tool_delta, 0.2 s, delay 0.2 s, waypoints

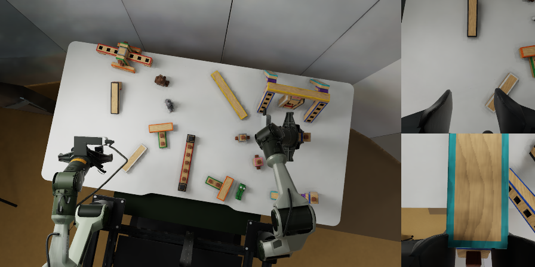R 339 1121 112, 62 78 7, 2 -10 99, 31. L -356 1067 71, -2 89 46, 100 3 -1, 46. Camera 1295, 0 99 11, 100 0 0

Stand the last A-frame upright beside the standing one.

R480482524505487496469 L500500500499499501501
